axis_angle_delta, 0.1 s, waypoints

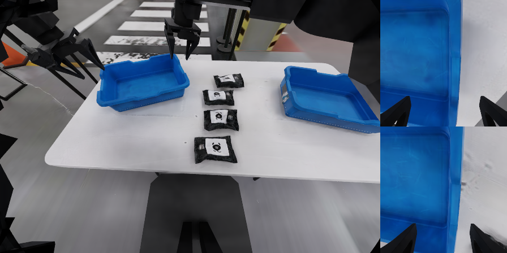R 644 67 119, -7 21 -98, 32 -92 -22, 56. L 549 353 121, 7 -21 -97, -29 93 -22, 73. Base. Camera 216 28 331, 50 0 -87, 0 -100 0

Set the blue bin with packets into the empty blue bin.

right position: -0.1 0.1 -2.3; rotation: -0.51 -0.85 -0.13 0.7; gripper: 5.6
left position: 0.0 0.4 -2.4; rotation: 0.19 -0.34 -0.92 0.1; gripper: 5.2
base: 0.0 0.0 0.0
